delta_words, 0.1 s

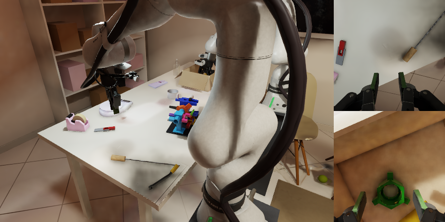R 290 596 1598, -20 97 -15, -57 1 82, 77. L -227 428 808, 0 100 0, 49 0 -87, 33. Camera 642, 0 48 88, 100 1 0

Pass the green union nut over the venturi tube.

R left 6 down 26 near 2 tipaway 0 close 1 L right 0 open 1
